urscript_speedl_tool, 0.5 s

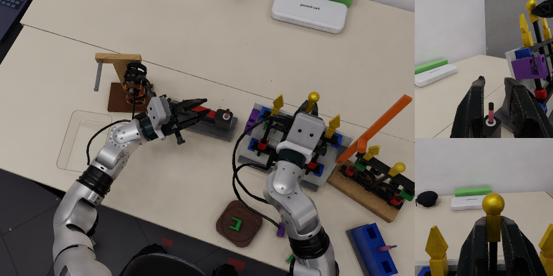R 194 673 319, 39 7 92, 92 0 -39, 13. L -9 745 353, 93 -16 35, 36 4 -93, 19. Camera 922, 0 93 36, 100 0 0

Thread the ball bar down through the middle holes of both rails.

speedl(in_tool([-0.023, 0.000, -0.006, 0.00, 0.00, 0.00]), a=5) # right
rq_move(255) # right
speedl(in_tool([0.000, 0.000, 0.000, 0.00, 0.00, 0.00]), a=5) # left
rq_move(195) # left
